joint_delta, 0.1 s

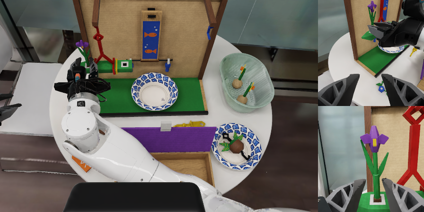R joints -63 -101 35 -82 18 16 -57, 538 149 256, 100 3 0, 3 -100 -1, 22. L joints -3 21 13 -114 -67 14 -37, 387 312 271, 63 -61 -47, -69 -72 0, 30. Camera 3 -3 847, 53 -8 -84, -6 -100 6

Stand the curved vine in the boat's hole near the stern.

R468512479451491515481499 L500500500500500500500501
